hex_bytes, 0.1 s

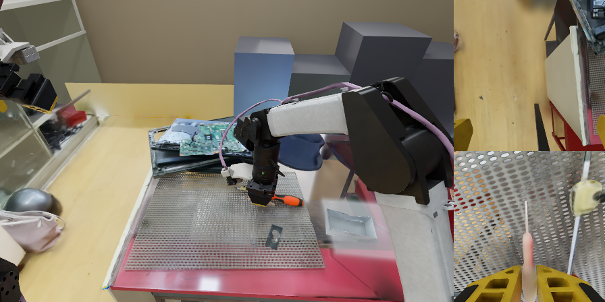R 91 497 436, 0 100 0, 30 0 95, 11. L -396 219 428, 5 90 43, 100 -1 -9, 94. Camera 525, 0 61 79, 100 0 0

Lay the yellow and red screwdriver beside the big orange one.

7FF7FE7F880A7FF805BA6800800800800800800000
